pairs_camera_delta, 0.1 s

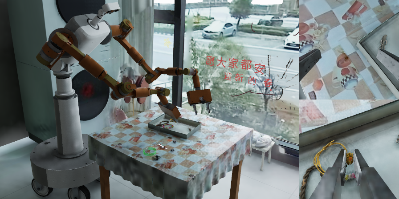R 175 139 2083, 44 70 56, 55 29 -79, 9. L 352 86 2058, 17 97 -18, -95 11 -30, 84. Camera 881, 0 -94 -34

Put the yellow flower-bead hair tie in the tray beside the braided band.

R: position x=+0 y=+8 z=+4 rotation rx=+0.2 ry=+0.0 rz=-0.2 grip=-5 | L: grip=-1
